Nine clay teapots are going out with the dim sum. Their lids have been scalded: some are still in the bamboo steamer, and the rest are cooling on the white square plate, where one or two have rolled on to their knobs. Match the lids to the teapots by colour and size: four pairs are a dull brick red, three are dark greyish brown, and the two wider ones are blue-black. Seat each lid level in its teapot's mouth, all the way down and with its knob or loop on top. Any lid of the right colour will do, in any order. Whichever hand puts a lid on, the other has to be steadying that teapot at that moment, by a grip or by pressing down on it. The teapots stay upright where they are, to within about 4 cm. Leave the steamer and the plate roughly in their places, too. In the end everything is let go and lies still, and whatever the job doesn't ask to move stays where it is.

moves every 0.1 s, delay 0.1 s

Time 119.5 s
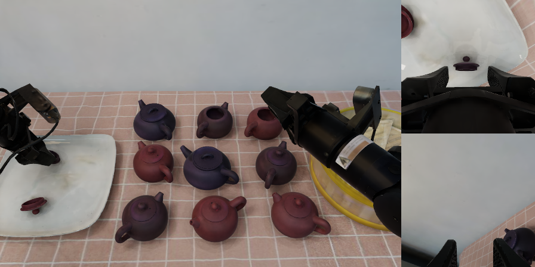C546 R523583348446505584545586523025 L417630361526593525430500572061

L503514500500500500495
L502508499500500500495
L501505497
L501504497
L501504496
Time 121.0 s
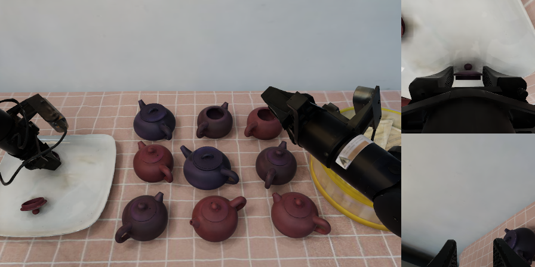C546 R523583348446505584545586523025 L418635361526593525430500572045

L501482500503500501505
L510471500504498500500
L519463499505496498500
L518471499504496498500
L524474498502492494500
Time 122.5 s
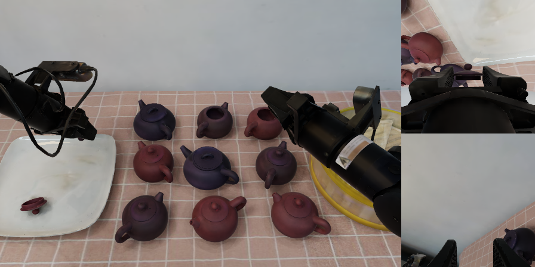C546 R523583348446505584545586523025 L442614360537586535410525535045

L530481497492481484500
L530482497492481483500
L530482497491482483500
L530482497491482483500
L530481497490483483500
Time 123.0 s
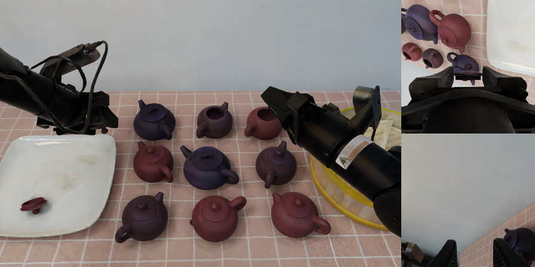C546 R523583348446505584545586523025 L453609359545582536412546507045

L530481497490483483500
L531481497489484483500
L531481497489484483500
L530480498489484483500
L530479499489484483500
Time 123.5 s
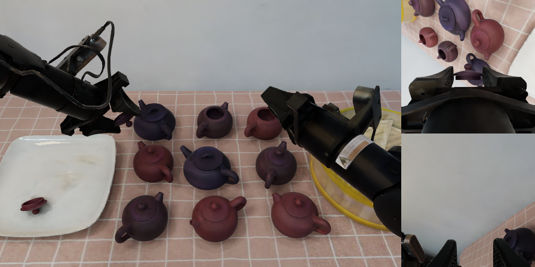C546 R523583348446505584545586523025 L465604358554577535425562479045

L530479499488485483500
L530479499488486483500
L530478499488486483500
L530479499487486484500
L531479499487487484500
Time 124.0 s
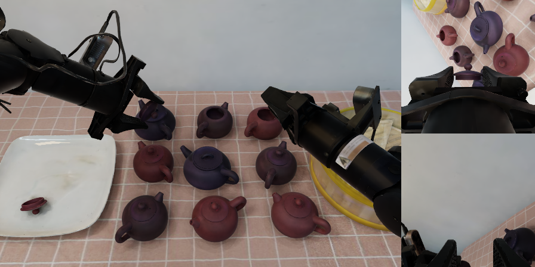C546 R523583348446505584545586523025 L477599358562571534446570453045

L531479499487487483500
L530480499486488483500
L530481499485488483500
L530482500484488484500
L530484499483489484500
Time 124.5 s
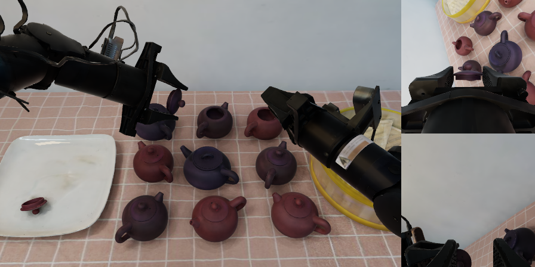C546 R523583348446505584545586523025 L488593357570564533471567432045

L531485499483489484500
L532485499483490484500
L535485499484492485500
L535486500486494487500
L531487501488496489500
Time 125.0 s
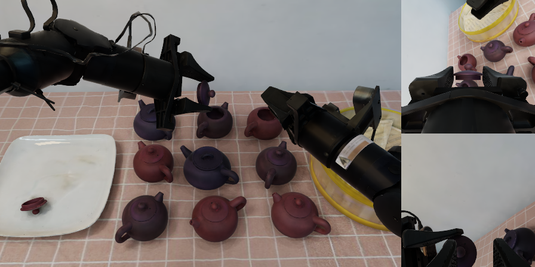C546 R523583348446505584545586523025 L501589357577556529494553415045

L521490501493497492500
L517493501496499494500
L515494501498500496500
L515495502498501497500
L514495502499501497500
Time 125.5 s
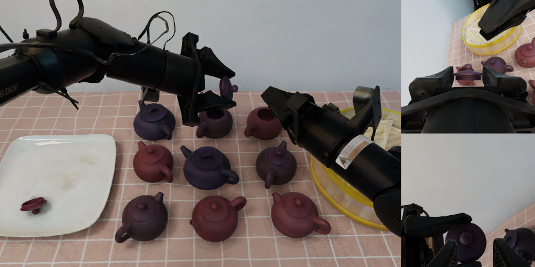C546 R523583348446505584545586523025 L510587357581552526500545411045

L512495501
L511496500499501498500
L511495501
L511495502499501497500
L508495501
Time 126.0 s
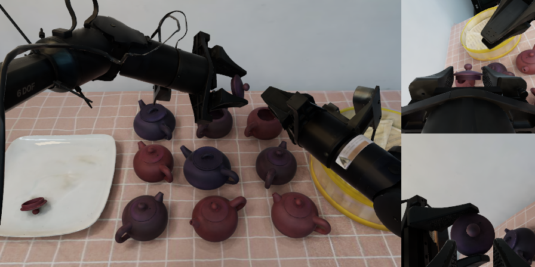C546 R523583348446505584545586523025 L514587357582551525500544410045

L505496501
L503496500
L502495500
L502495499
L502495499
L502496499
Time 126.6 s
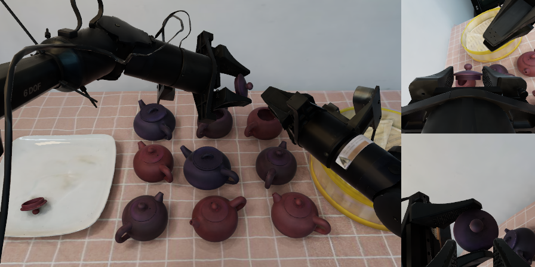C546 R523583348446505584545586523025 L515587358583550525500544410045

L502497499
L501498499
hold
hold
hold
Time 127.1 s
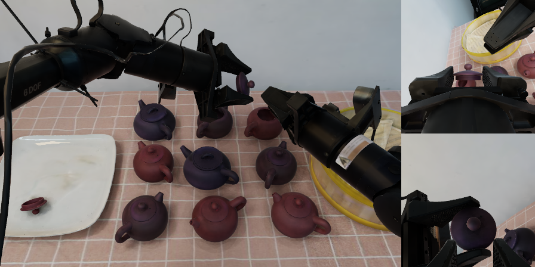C546 R523583348446505584545586523025 L516586358583550524500544410045

hold
R495501506
R490501512500498501500
R491501512
R490501514
R489501513499498500500
R489501513
R490502511499498500500
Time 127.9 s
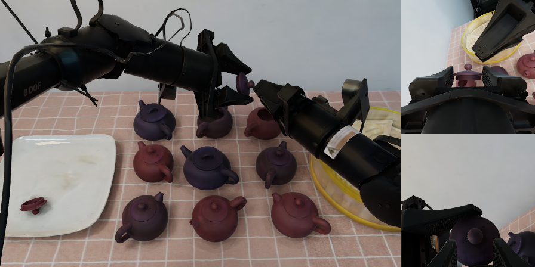C546 R521583353445505583543587523025 L516586358583550524500544410045

R491503510
R492503509
R492503509
R492503509
R493502507
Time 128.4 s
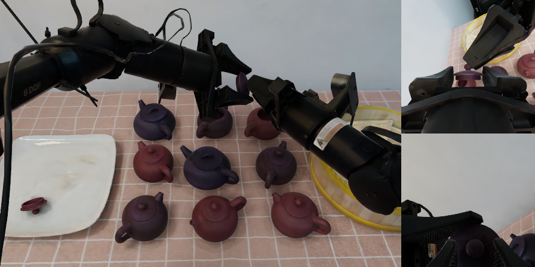C546 R518583356444505583542588523025 L516586358583550524500544410045

R495501504500499500495
R497501503500499500495
R498501503
R498501502
R497500502
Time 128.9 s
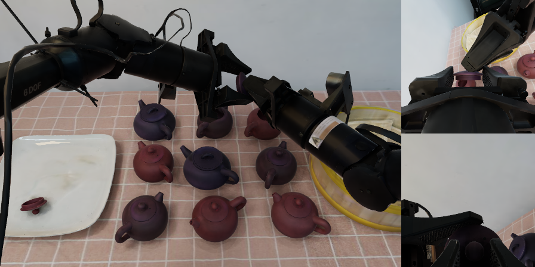C546 R517584357444505583542588523020 L516586358583550524500544410045

R498501501
R498501501500500500495
R499501500500500500495
R500501500500500500491
R501501500500500500491
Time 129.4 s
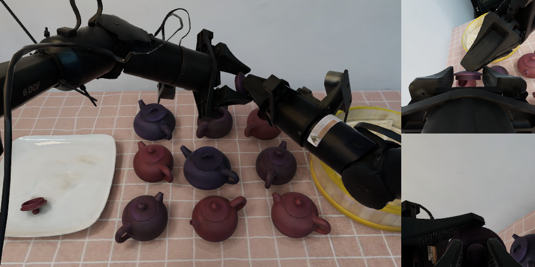C546 R516583357444505582542588524017 L515586358583550524500544410045

R500501500500500499492
R500500500500500499494 L501500499
R499500499500500499495 L501500499
R500500499500500499495 L501500499
R500500500500500499505 L501500499
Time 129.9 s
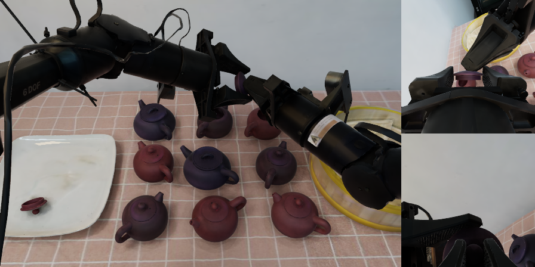C546 R517584358444505583542588523012 L515586358583550524500544410045

hold
hold
hold
hold
hold
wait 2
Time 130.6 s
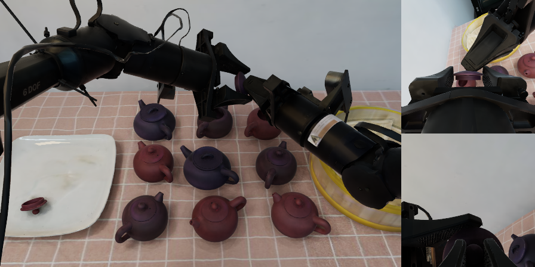C546 R517584358444505583542588523012 L515586358583550524501544410045

hold
hold
L501500499500500500517
L501500499501500500517
L500500500500500500511
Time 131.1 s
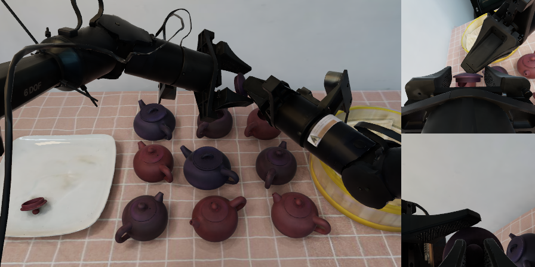C546 R516584357444506582544587523012 L516586357584550524500544410056

R501497500 L495500504
R501497500 L494500504
R501497500 L495500503
R501497500 L489496501500497500500
R500498500 L483493499500497499500
R503502502 L474494501502496501500
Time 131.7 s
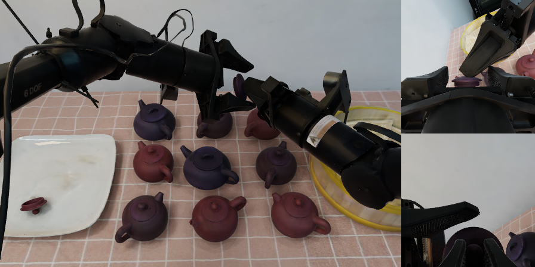C546 R516584357443506582543587523012 L516585356584549524500544410061

R506507504499501500500 L467496505504496502500
R507512509498502496500 L473503509510501505500
R507517513498503493500 L481509511515506507500
R506517516498503489500 L490511510518510508500
R505517518499504486500 L495514509519512509500
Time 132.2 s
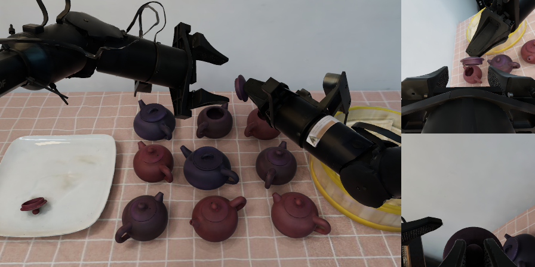C546 R517587359444508583545586522012 L506584359581550530498554416061

R505515517499504483500 L497514509519512509500
R505514516500504480500 L497512510520512509500
R504512513499503479500 L497511510520513508500
R503512511499503478500 L497510510520513508500
R502512510499502478500 L497510509520513509500
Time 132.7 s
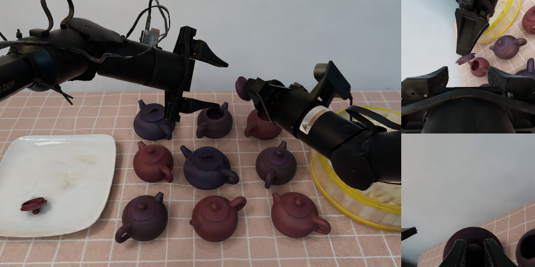C546 R519591365451520585565573521012 L504589362580552530477573435061

R502511509499501478500 L497510509520513509500
R502511509498500479500 L498511509520513509500
R502512509497499479500 L497512509520513509500
R501512509496498479500 L497513509520513509500
R501512509495497479500 L497512509520513509500
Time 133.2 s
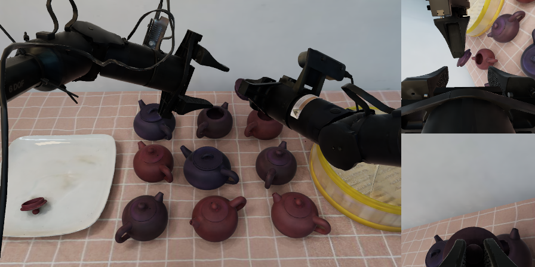C546 R519594369458533585583552521012 L504592365580552530460583462061

R500512509495495480500 L497512509520513509500
R500513508494494480500 L497511509521513509500
R500513508494492481500 L497512509521514509500
R500513508494491481500 L497512509520514509500
R501512509494490482500 L497511509520513509500
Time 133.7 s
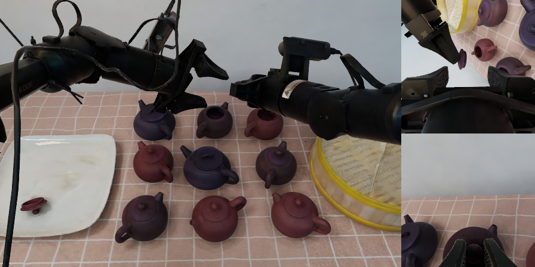C546 R518597373462548579592531526012 L503595368579553530446584494061

R503512509494489481500 L497511509520513509500
R503512509494488482500 L497512509520513509500
R503512509494488483500 L497512509521514509500
R503512508493487485500 L497513508521514509500
R503512508493486486500 L498513508520514509500
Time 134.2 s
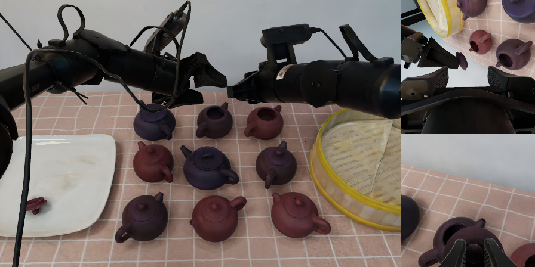C546 R517601377463561570591511539012 L502599371579554530439575526061

R502512507494484487500 L498512509520513508500
R501511507494484489500 L498512509520513508500
R500510506495482491500 L497512508520513509500
R500509506495481492500 L498511508520513508500
R500509505496480494500 L498511509520513508500
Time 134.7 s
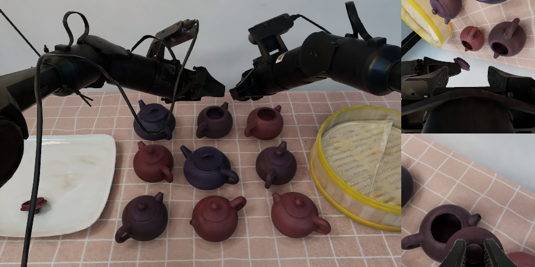C546 R517605381459571558582500558012 L502603374578554531439556556061

R500509505497480495500 L498511509520514508500
R499508504498480496500 L498511508520514508500
R499507504499480497500 L498511508520514508500
R498507504500479498500 L498512508520513508500
R498507504501479498500 L498513508520513508500
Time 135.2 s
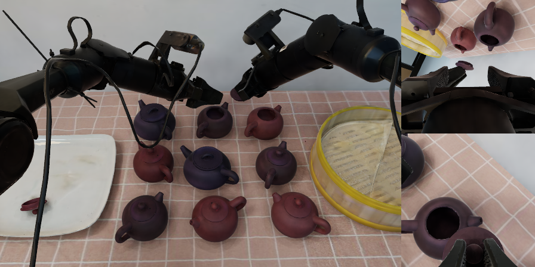C546 R517608385451575545564496577012 L501606377579553531447532579061

R498508505502480498500 L498515509520513508500
R497509505502481498500 L498515510520513508500
R496511505502485499500 L499518511516510506500
R496511504501488499500 L500519511511508504500
R496510503501491500500 L500518510507505503500
